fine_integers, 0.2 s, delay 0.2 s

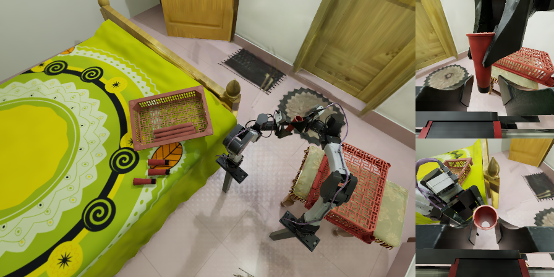R 363 140 274, -2 99 -17, 99 -1 -17, 39. L 346 140 217, 69 -71 11, -72 -69 2, 62. Camera -429 23 1220, 34 35 -87, 72 -70 0
36294,14038,27427,-14034,-12051,-9925,3872,34610,14029,21735,16436,-6722,18111,6222

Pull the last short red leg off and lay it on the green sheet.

36233,14041,27444,-14037,-12046,-9910,0,35172,14310,22014,16432,-6736,18411,6194
